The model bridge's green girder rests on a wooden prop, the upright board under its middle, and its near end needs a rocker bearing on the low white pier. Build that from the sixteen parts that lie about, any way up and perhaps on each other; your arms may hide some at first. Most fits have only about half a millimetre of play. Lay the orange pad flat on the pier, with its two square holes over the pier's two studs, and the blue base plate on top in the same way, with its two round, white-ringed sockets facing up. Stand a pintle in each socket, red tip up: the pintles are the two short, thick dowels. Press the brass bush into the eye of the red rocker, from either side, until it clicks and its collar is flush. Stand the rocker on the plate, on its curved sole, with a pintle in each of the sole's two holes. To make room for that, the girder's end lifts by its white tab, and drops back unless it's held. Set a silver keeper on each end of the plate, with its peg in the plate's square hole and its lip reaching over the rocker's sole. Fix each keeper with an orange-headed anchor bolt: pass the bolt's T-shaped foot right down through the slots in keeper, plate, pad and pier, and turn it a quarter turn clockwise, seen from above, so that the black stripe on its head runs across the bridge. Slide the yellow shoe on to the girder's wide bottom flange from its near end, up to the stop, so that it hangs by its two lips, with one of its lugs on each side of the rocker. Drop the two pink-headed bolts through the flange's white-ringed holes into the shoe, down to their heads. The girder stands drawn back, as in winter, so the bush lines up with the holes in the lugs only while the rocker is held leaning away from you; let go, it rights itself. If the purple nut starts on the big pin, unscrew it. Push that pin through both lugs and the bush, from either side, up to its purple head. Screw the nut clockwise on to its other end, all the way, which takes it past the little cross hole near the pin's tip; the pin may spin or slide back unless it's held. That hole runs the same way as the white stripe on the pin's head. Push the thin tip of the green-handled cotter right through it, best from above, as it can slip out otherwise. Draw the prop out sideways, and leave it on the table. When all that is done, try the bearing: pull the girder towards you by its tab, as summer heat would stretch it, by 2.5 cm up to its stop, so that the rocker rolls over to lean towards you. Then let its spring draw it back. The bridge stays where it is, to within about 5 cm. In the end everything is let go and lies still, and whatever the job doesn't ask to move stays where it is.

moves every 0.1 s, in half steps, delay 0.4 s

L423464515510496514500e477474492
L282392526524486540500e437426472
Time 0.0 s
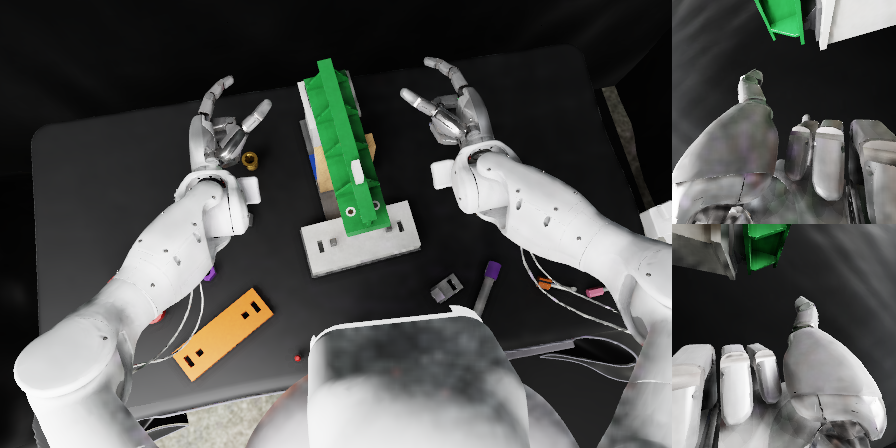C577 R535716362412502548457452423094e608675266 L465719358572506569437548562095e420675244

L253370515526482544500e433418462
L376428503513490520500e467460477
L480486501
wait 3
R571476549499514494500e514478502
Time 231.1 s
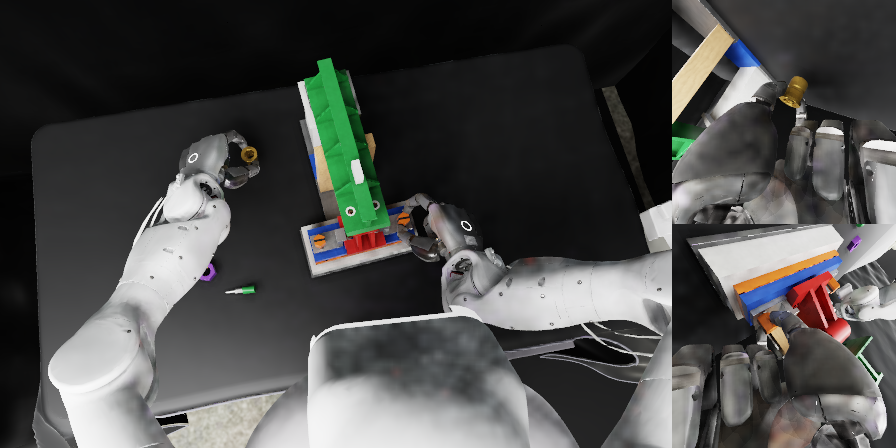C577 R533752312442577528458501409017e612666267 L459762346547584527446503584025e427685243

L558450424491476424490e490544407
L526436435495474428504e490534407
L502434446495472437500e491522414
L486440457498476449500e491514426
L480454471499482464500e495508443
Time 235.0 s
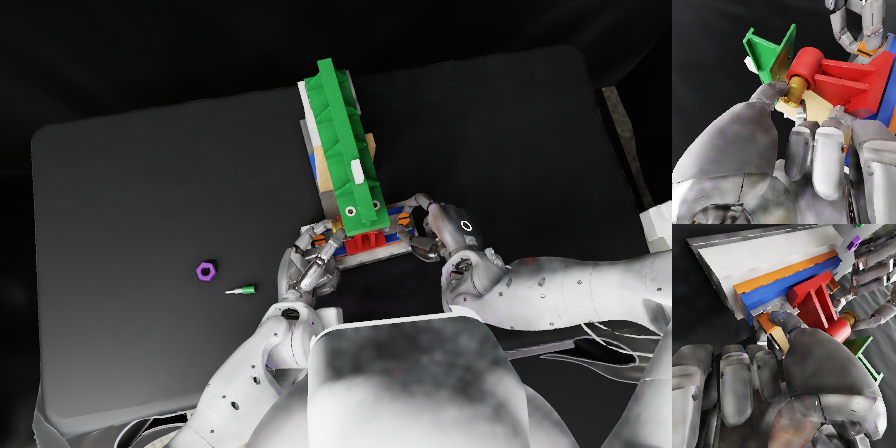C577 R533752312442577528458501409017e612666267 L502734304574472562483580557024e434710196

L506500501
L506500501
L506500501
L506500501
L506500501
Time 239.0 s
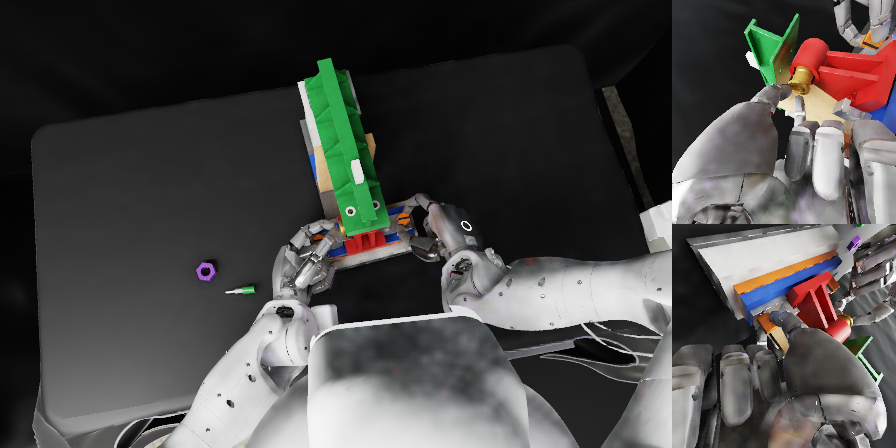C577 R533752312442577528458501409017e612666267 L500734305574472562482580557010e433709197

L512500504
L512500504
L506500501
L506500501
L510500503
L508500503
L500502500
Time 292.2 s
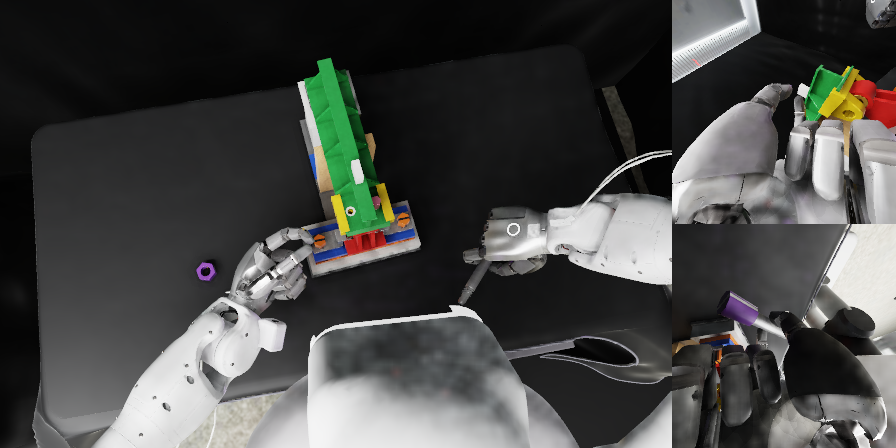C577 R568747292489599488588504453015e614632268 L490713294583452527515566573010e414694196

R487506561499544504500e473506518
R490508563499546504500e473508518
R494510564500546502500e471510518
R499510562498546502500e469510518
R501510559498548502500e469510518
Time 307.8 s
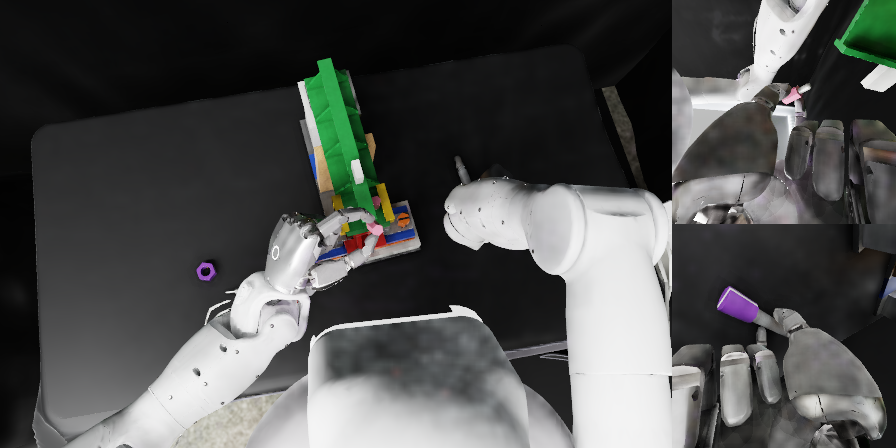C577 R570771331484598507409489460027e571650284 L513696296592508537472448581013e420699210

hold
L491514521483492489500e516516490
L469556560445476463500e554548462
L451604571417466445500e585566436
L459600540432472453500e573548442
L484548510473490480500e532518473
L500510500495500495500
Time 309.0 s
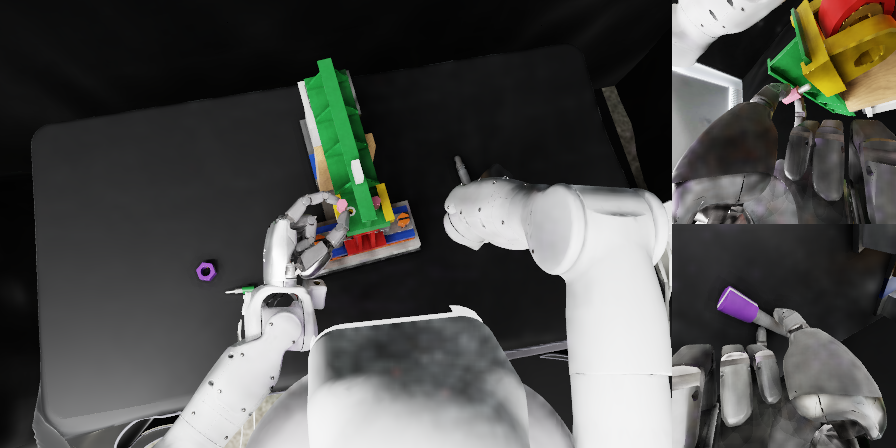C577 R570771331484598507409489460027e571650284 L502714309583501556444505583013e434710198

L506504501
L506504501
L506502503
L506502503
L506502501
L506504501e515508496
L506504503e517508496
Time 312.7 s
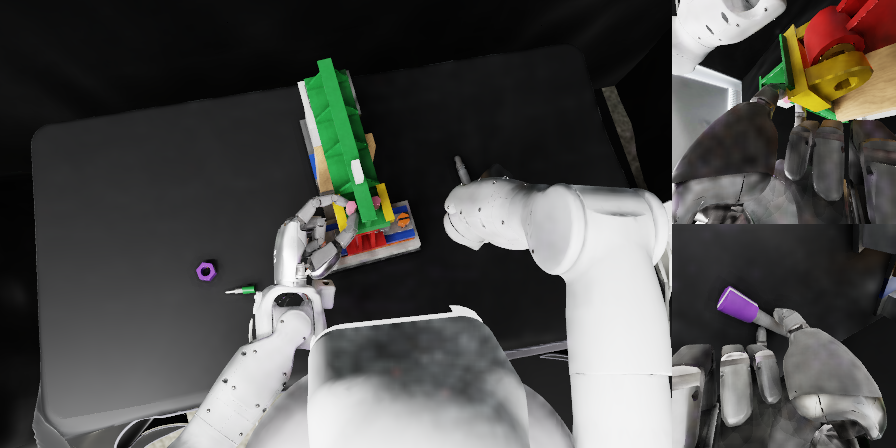C577 R570771331484598507409489460027e571650284 L506719309583501555445505583017e439712198

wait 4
L483480491e485494490
L457444477e458478469
L458440473e452474468
L480476485e476486486
L496498497
hold
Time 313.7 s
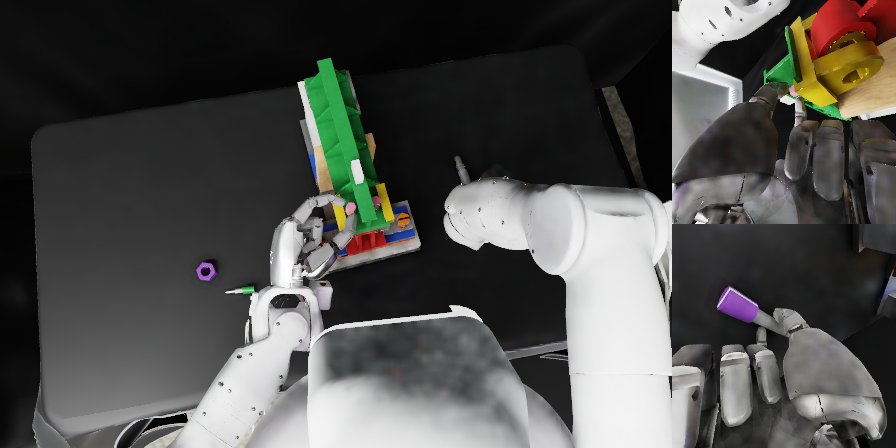C577 R570771331484598507409489460027e571650284 L503715308583501555445505583019e438712197

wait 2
L504498499502502500500e499500504
L521490497506508503500e494498513
L542482492509516507500e486494528
L559476485514524512500e480488541
L570474476518530517500e474482551
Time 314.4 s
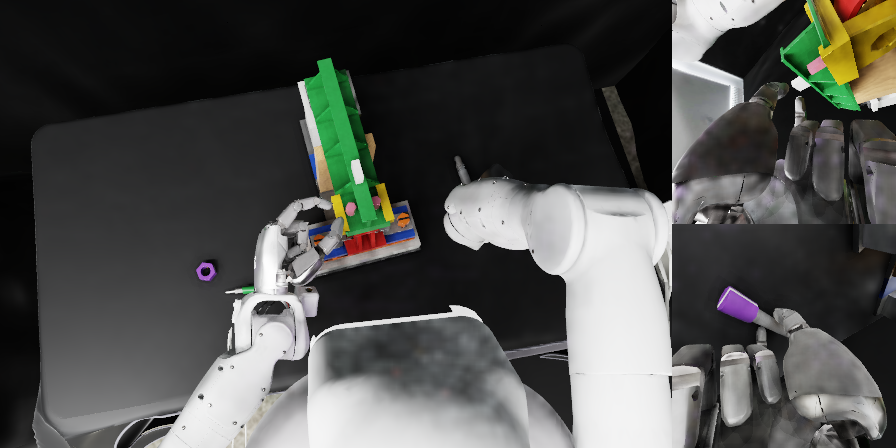C577 R570771331484598507409489460027e571650284 L500710305583501555445505583019e432708194

L574478469519536523500e471476558
L571486458522538528500e466468564
L564500449522540530500e463458567
L551512445521542534500e462450567
L533526444521540538500e462442563
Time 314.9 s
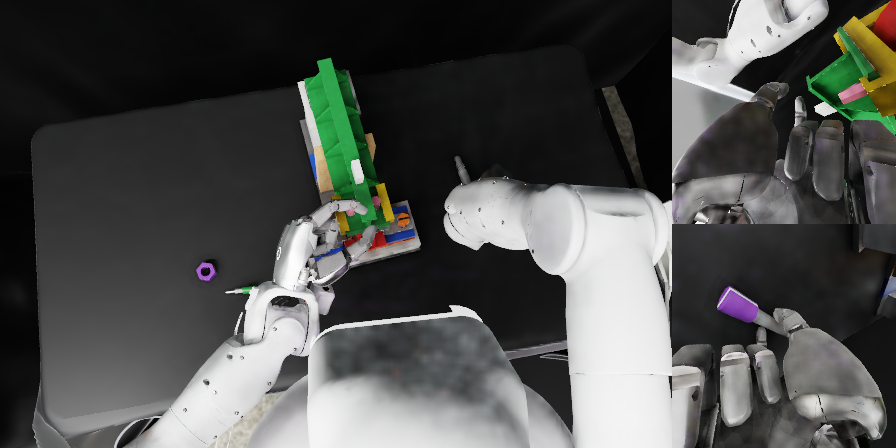C577 R570771331484598507409489460027e571650284 L515705300593505536464490593019e427705204

L512540445520538539500e463436555
L491550450518536541500e462430549
L468556457516530541500e464426539
L451558464514526541500e467426529
L437558472510524540500e471428520
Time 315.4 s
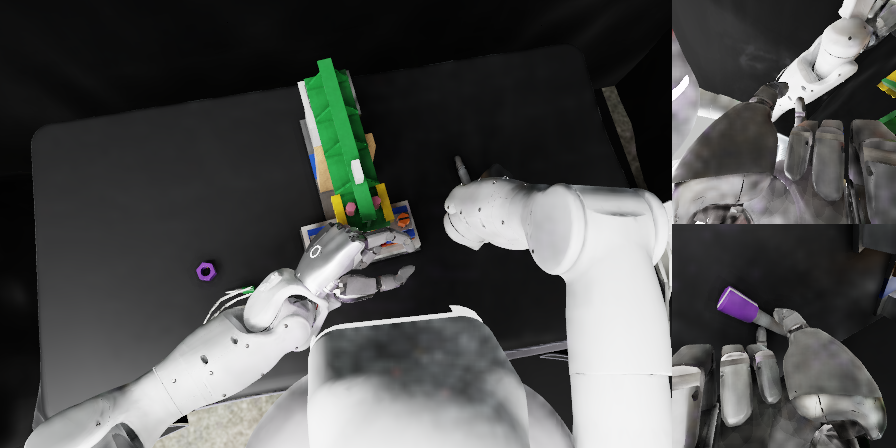C577 R570771331484598507409489460027e571650284 L529709285595532502509467594019e417692220

L428552479508520538500e474432512
L425544485507514533500e477438505
L427536489504510529500e480446499
L432528492502508525500e484454496
L444520496503506519500e487464494
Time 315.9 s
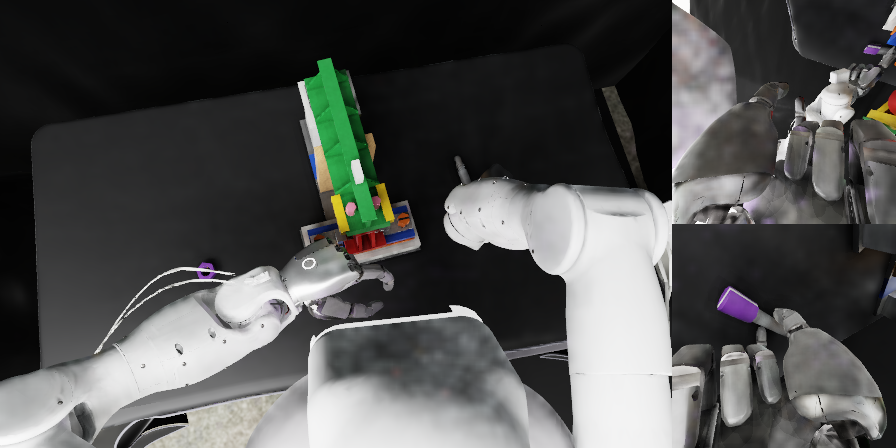C577 R570771331484598507409489460027e571650284 L518725274574566485546468583019e409674229

L460512498502504512500e491474495
L478506499501502508500e494486497
L492502499e498494498
hold
hold
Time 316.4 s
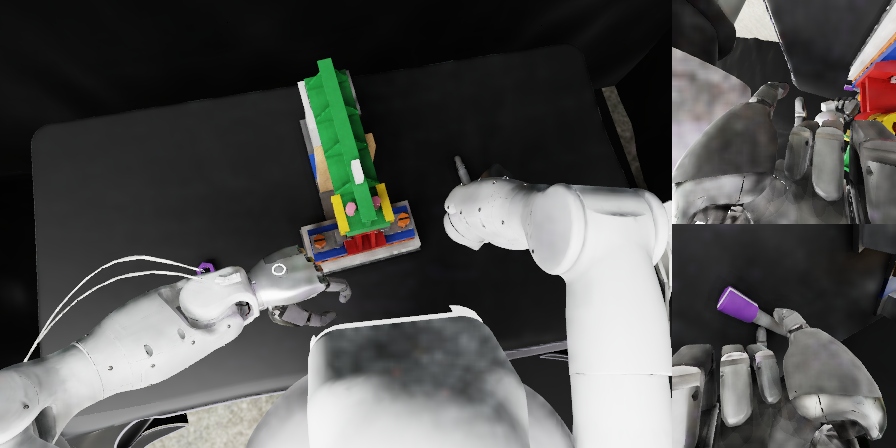C577 R570771331484598507409489460027e571650284 L500734271556581481559478578019e404661229

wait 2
L491514503501498504500e502498502
L466548511505496521500e504492511
L434584524510492540500e507484521
L398606535516490553500e510476528
L362606544525492560500e511470532
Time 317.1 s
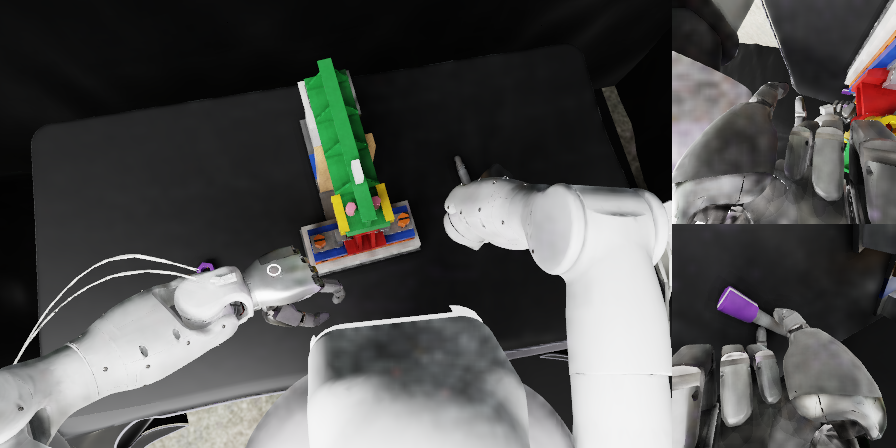C577 R570771331484598507409489460027e571650284 L498735271553583481560480577019e404659229

L338586552531494563500e514464530
L331556557533496562500e514462528
L342526557532500553500e513462524
L373506548526502540500e509470518
L427498529516502525500e507482509
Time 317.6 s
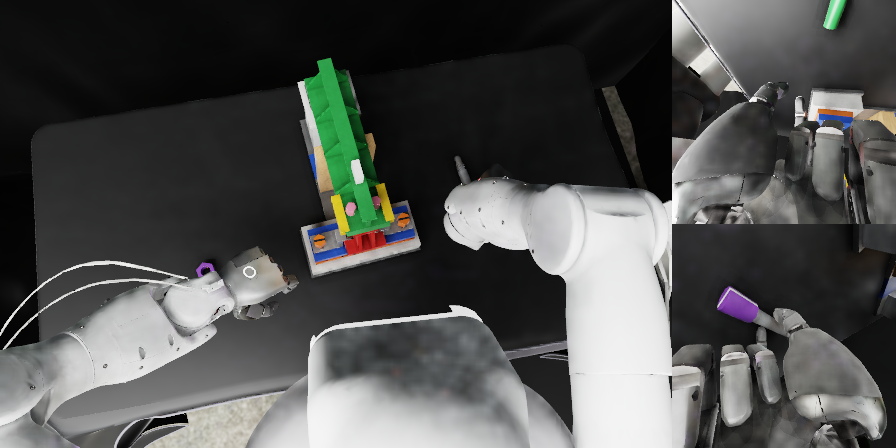C577 R570771331484598507409489460027e571650284 L470760279511599499560495580019e406654234

L476496513507502509500e503492505
L496498501
hold
hold
hold
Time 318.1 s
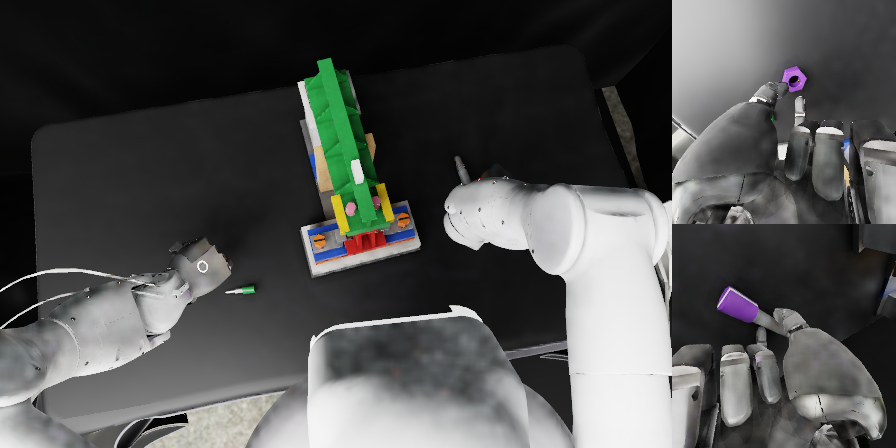C577 R570771331484598507409489460027e571650284 L438765290474594521561499580019e408647239

L500502502500484500528
L500504502500468498528
L500506500498464500513
L500506502498466500500
L500506502500466500500
L498506500500464500500
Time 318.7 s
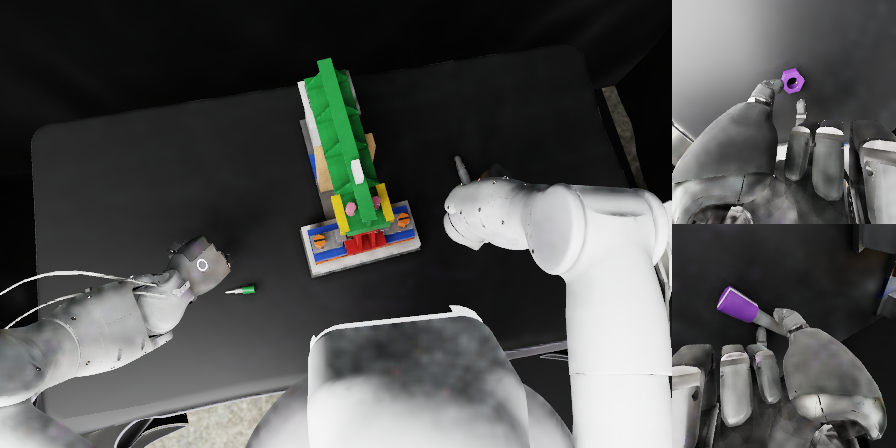C577 R570771331484598507409489460027e571650284 L438765291472594520557499582033e408647239

L496514501500468500500e495526491
L496520501498472500500e497532491
L492522497498484500500
L492520499
L498510500
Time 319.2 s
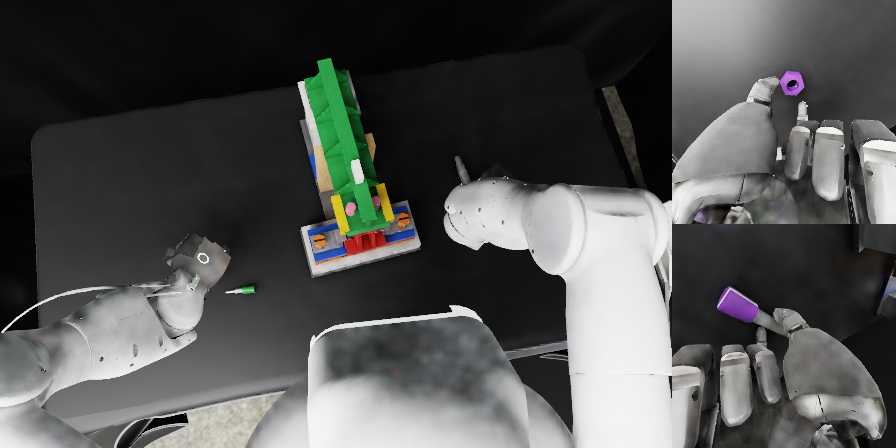C577 R570771331484598507409489460027e571650284 L438767292468594509523499597046e408650239

L500508500
L498510502e494516487
L500506500500500500474e492514487
L497504495500500500474
L498500500500500500493
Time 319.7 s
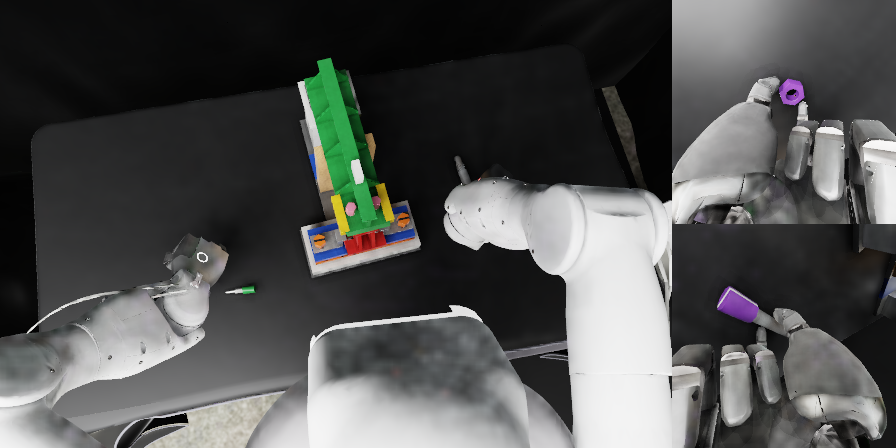C577 R570771331484598507409489460027e571650284 L436771292467594505513500599046e409655238

L500500500500500500495
L500500500500500500495
L500500500500500500495
L500488500500500500505
L500478500
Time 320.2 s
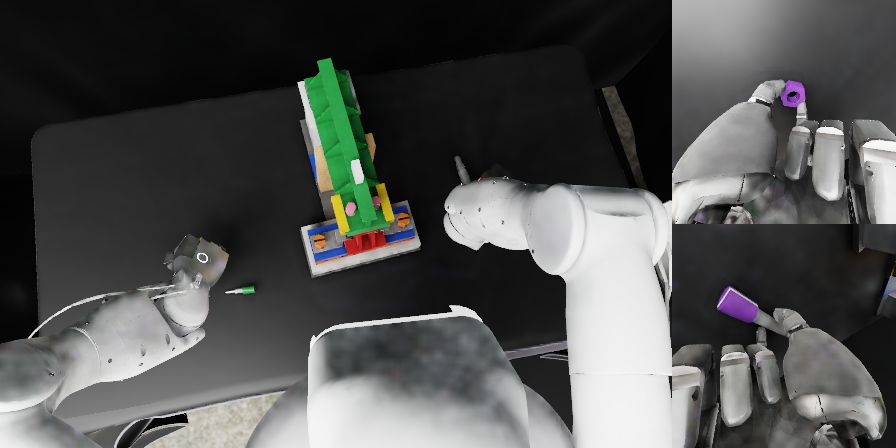C577 R570771331484598507409489460027e571650284 L436772292467594505514499599030e408657237

L498474502
L498472500
L498472500e484494473
L498484500e487502476
L498496498
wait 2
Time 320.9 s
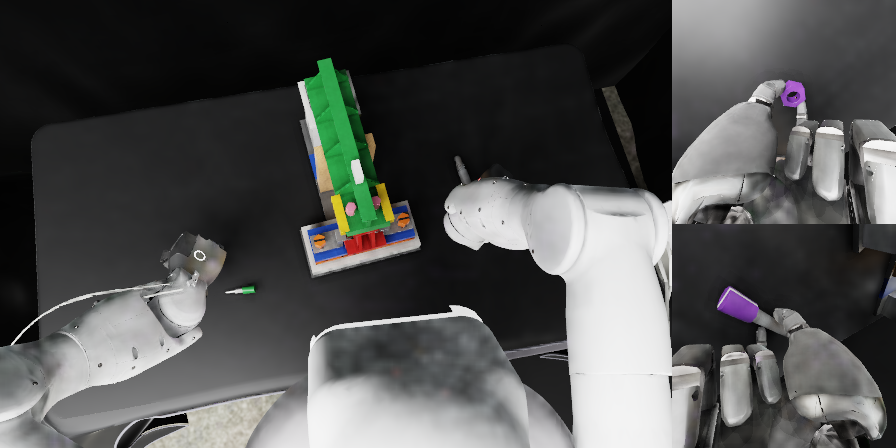C577 R570771331484598507409489460027e571650284 L436766292467594506514499599030e406654234

hold
L500488500
L500476500
L498472502
L498472500
L500472500
L500474500e488498474
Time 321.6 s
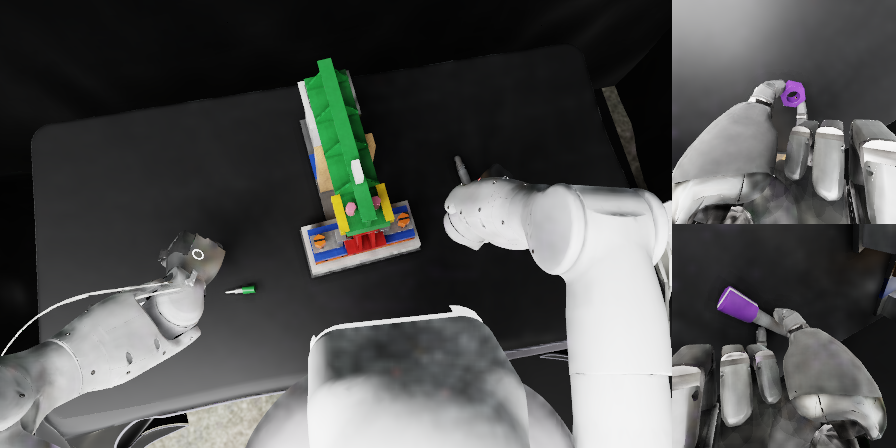C577 R570771331484598507409489460027e571650284 L436763292467594505514499599030e404653231

L498478500e490502474
L496490497
hold
hold
hold
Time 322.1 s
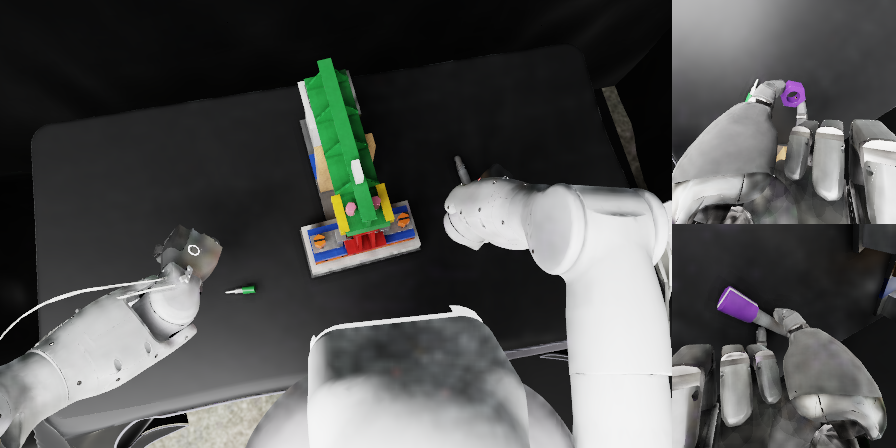C577 R570771331484598507409489460027e571650284 L436755292467594506514499599030e401651226

L502502498e500500500
L507504497497498495500e500502502
L513506494495494493500e502502502
L520506491494492489500e502504502
L526508490492492487500e502506502
L530510486491490482500e503508505
L537512483489488480500e503508505
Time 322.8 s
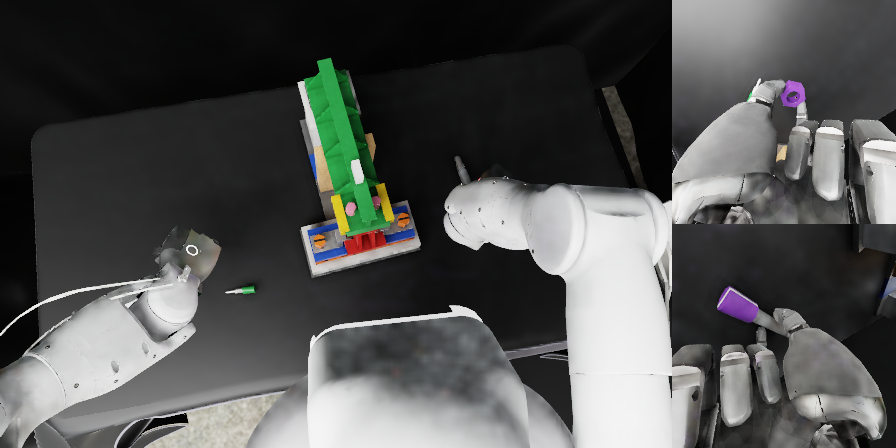C577 R570771331484598507409489460028e571650284 L436755291469595503512501599030e401651225

L545512485489486478500e503512507
L549512481486484474500e505514507
L554508480484482471500e505514507
L560506481484480471500e505516507
L565504482482478469500e505518507
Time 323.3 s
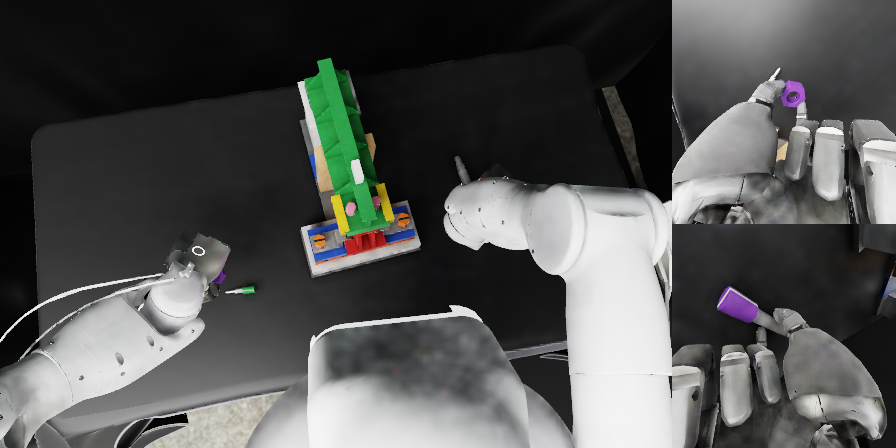C577 R570771331484598507409489460028e571650284 L445758287484598492503508600030e401653226

L569500482481476467500e507518507
L571496483479476464500e507520507
L573494485479474462500e507522505
L573490487477472462500e507522505
L572484491477470462500e507522505
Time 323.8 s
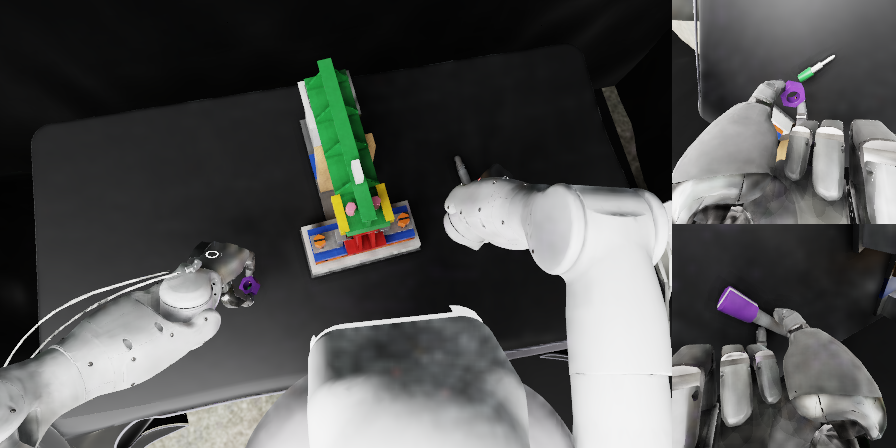C577 R570771331484598507409489460028e571650284 L461759282515596476488526596030e403657228

L572480495477470462500e508524503
L571478497475468462500e508526503
L569476500473466464500e510526503
L564474504473466464500e510526502
L559472509473466462500e510526500
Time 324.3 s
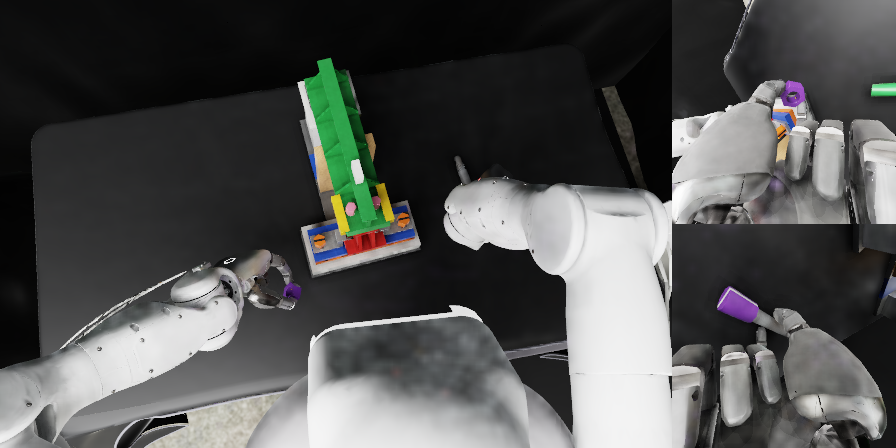C577 R570771331484598507409489460028e571650284 L481756279555577467477551583030e405663229

L553472512471466463500e510526500
L547474513471466465500e510526498
L542474516471464467500e509526495
L537476520469464467500e511526496
L532478519468466469500e511526496
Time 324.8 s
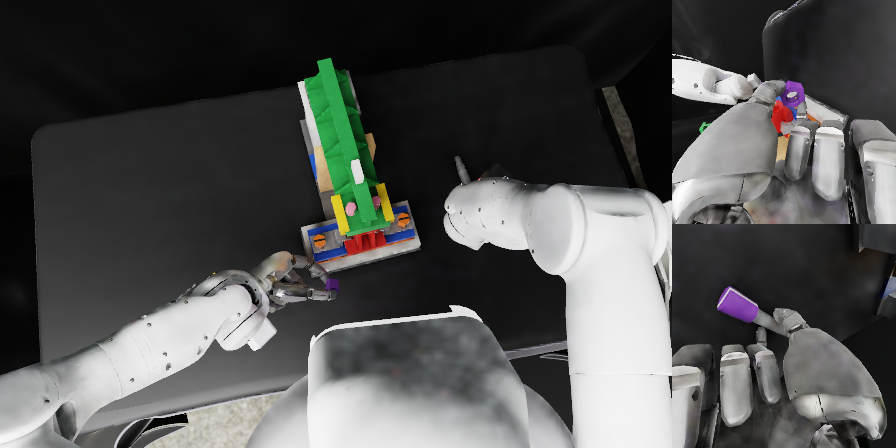C577 R570771331484598507409489460028e571650284 L498749280585546474477576561030e407669229

L526482518468466471500e509526493
L521486519468468471500e509526493
L517490519468470473500e511524494
L514492516467470475500e509522493
L510496516469472477500e509522491
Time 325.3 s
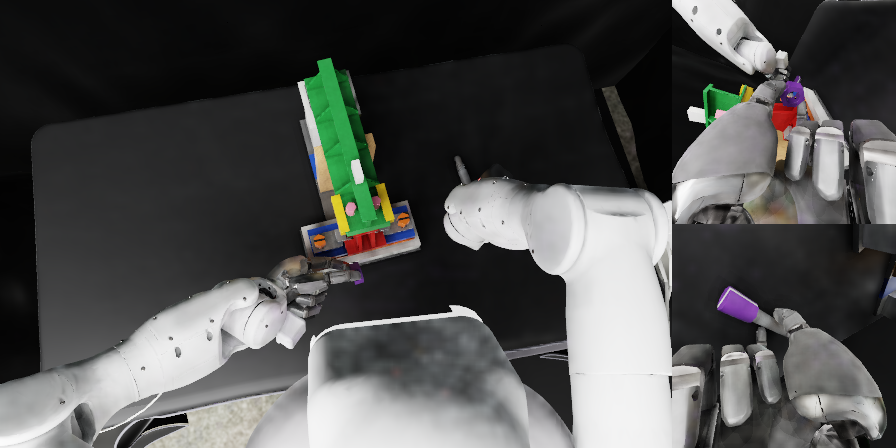C577 R570771331484598507409489460028e571650284 L509741285600509501492596526030e409676228

L508498513471474479500e509520491
L506502511471476479500e509520491
L504502511473478480500e509518491
L503504509474480484500e507516493
L503506507476484486500e507514493
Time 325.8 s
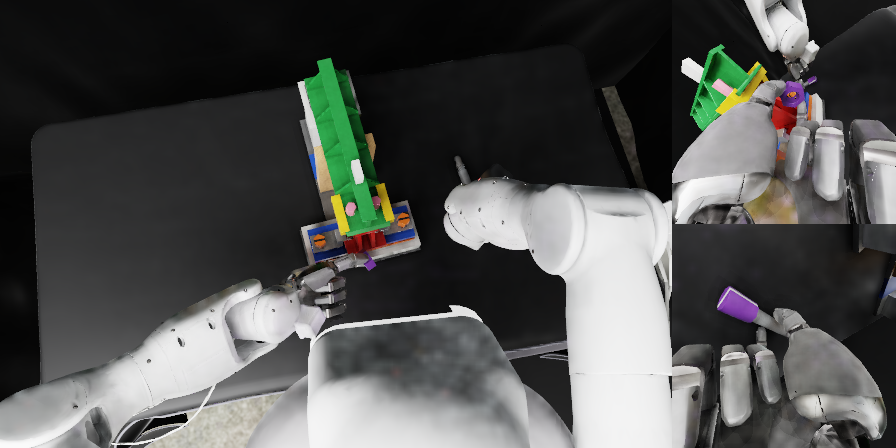C577 R570771331484598507409489460028e571650284 L513738291595489530513599497029e412682226

L503506505480486487500e507514493
L502506502481486489500e505510493
L502504502483490489500e505508495
L502504500487492492500e503506496
L502504500491494495500e503506496
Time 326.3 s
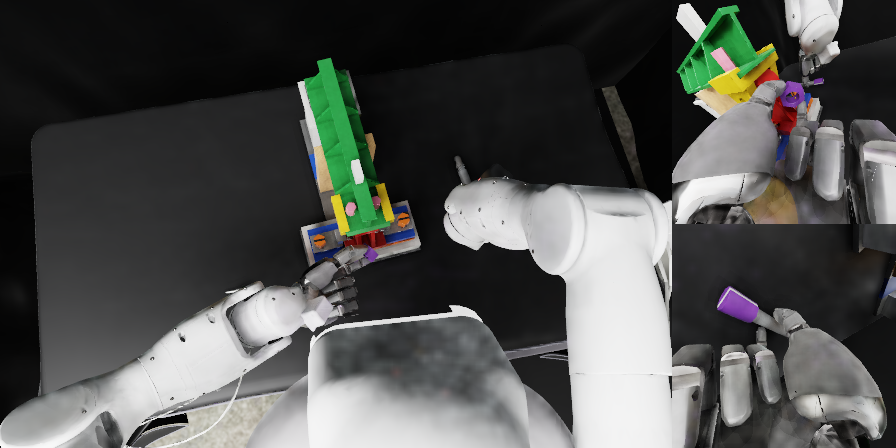C577 R570771331484598507409489460028e571650284 L514738293585483549530593479029e414686224

Le502504498
Le500500500
hold
hold
hold
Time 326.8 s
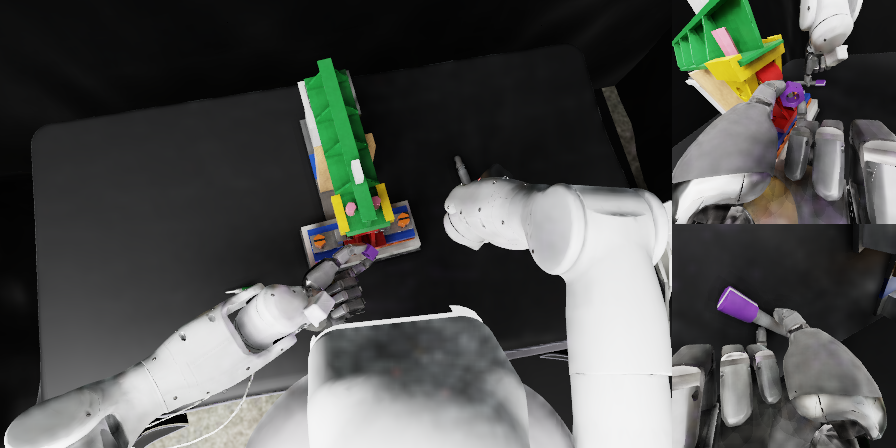C577 R570771331484598507409489460028e571650284 L514739294579483559541586470029e415689222

hold
R500488500
R500476500
R502470502
R502470500
R500472502
R500486502
R502496502
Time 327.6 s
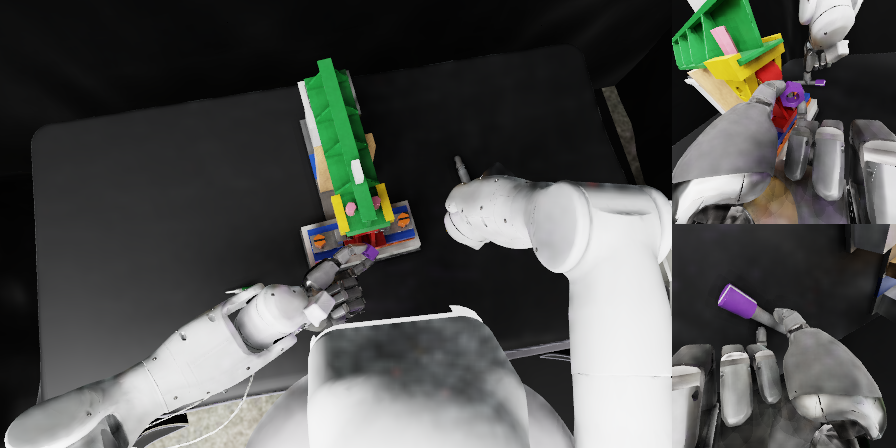C577 R570769331484598507409488460028e572648284 L514739294579484559541586470029e415689222

hold
hold
hold
R494500499501506506500e508500499
R478500499501522522500e529502498
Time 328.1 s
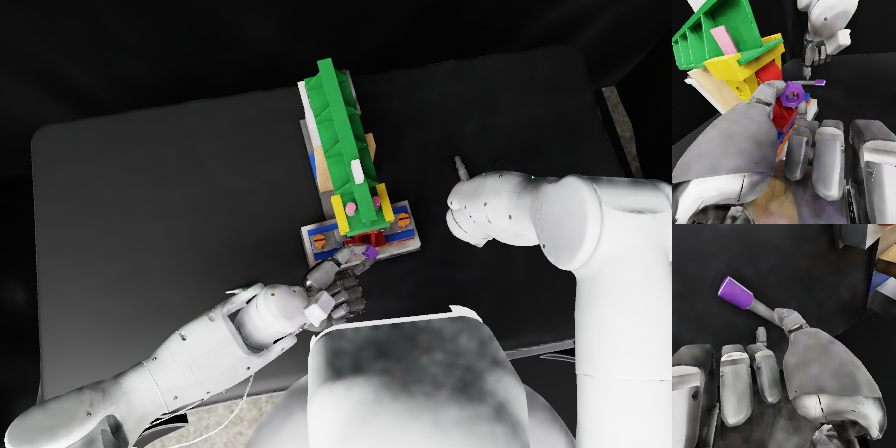C577 R570764331484598507409488460028e573643284 L514739294579484559541586470029e415689222

R459494504502544541500e551504496
R451480515502562553500e570504492
R450460533505570561500e581504486
R462440549507574564500e586504479
R477424559505574561500e585504474
R495420562504564555500e573504473
R508430554506550543500e556502476
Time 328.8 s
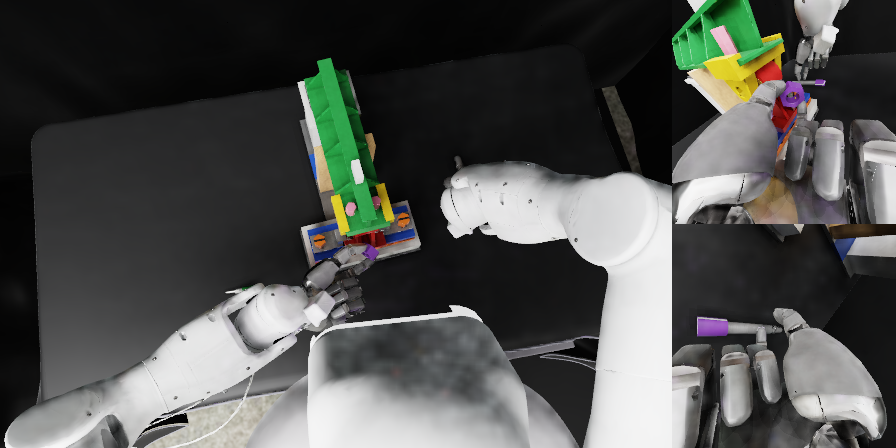C577 R560761334457588520410457495028e584643282 L514739294579484559541586470029e415689222

R511456532504530525500e533502485
R506486511501510508500e513500494
hold
hold
hold
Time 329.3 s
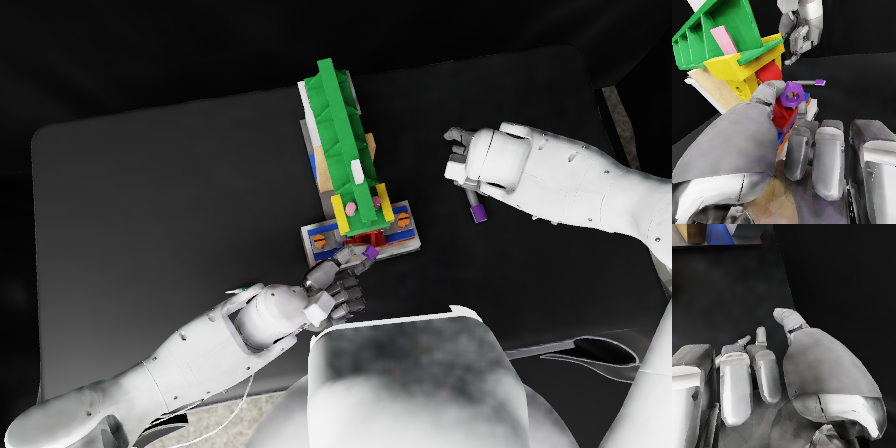C577 R556742348441559555451420534028e602644277 L514739294579484559541586470029e415689222

hold
R497504493497502504500e502504498
R489520478490508513500e509518495
R480540459480518525500e516536490
R473552441473526534500e523550483
R470558431465534541500e530562476
R475558425460542549500e536568465
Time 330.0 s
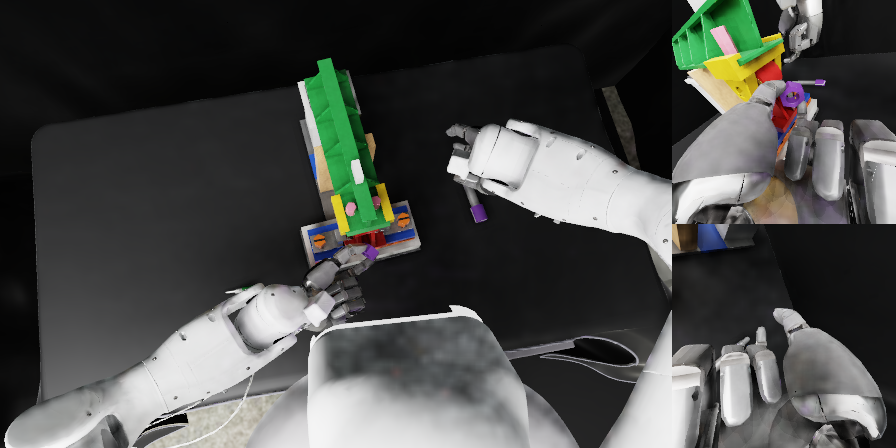C577 R556742348440557556456418537028e604646275 L514739294579484559541586470029e415689222

R483552425458550552500e541568456
R495544428458554552500e543566446
R511534441458558550500e544560436
R530526452460560549500e545552430
R548518463465560543500e543540428
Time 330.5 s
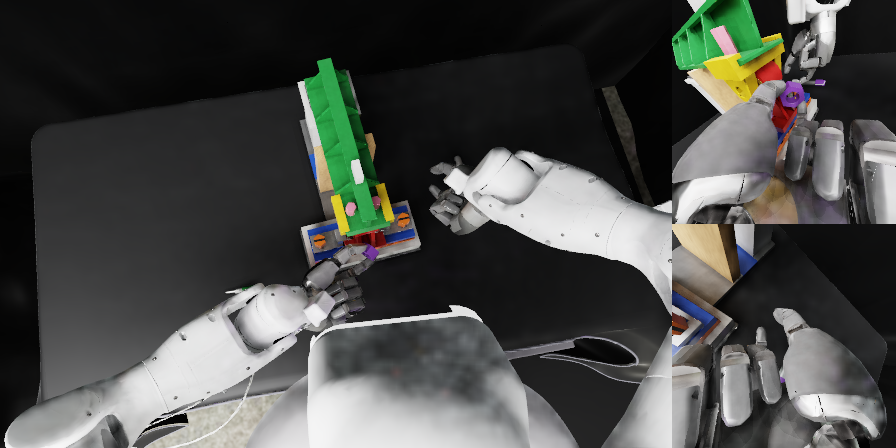C577 R548755331437550559505427568028e612660269 L514739294579484559541586470029e415689222

R565514471468560538500e541528427
R574508479471556534500e539516431
R579504486477552529500e534508438
R577502487483544522500e528500448
R566500490485534516500e522496459
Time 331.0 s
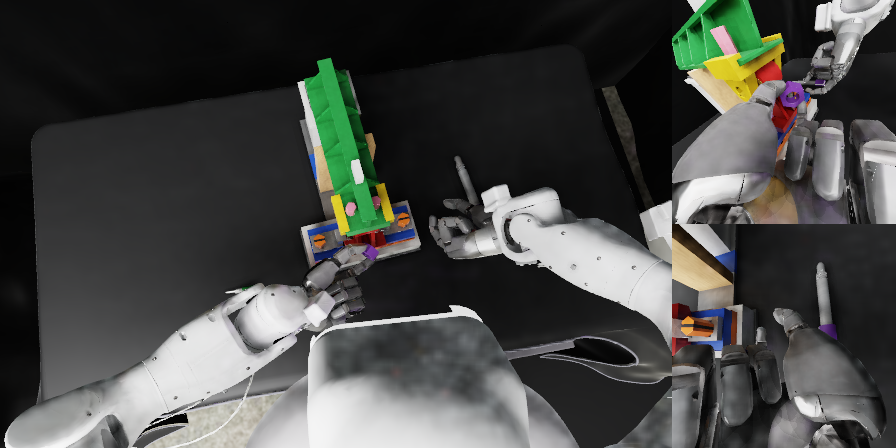C577 R554761319452548574570470565028e623673252 L514739294579484559541586470029e415689222

R552500494490526511500e515496470
R531500497495514505500e509496483
R512500498e503498492
hold
hold
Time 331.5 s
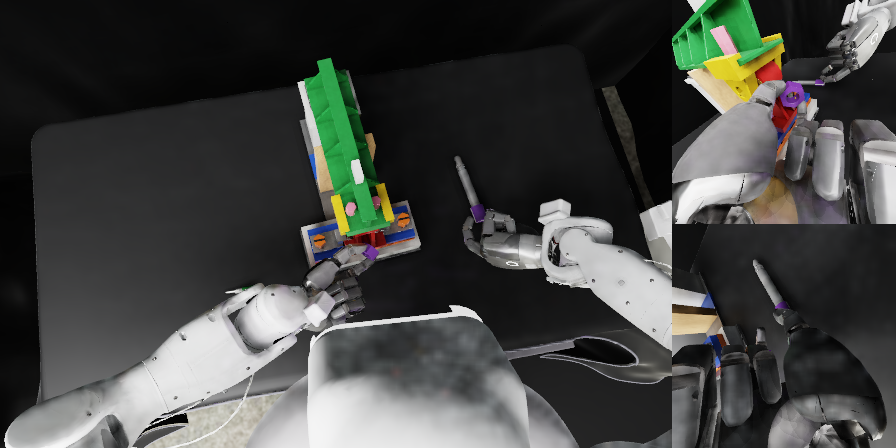C577 R572761316472552581594497534028e630675238 L514739294579484559541586470029e415689222

hold
hold
R499508504500500500511
R497516506500500500511
R495520509500500502505
R496524512
